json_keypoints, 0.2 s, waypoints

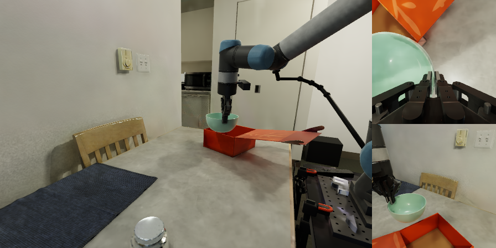R 498 -109 203, 5 -13 -99, -41 90 -14, 5. Camera 292 632 374, 45 -86 -25, -88 -47 0
{"arm": {"points": [491.2, -94.2, 322.0, 502.7, -120.5, 204.8, 492.4, -98.0, 201.4]}}

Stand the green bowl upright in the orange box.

{"arm": {"points": [489.7, -168.3, 323.4, 500.7, -192.8, 206.0, 492.4, -174.6, 203.2]}}
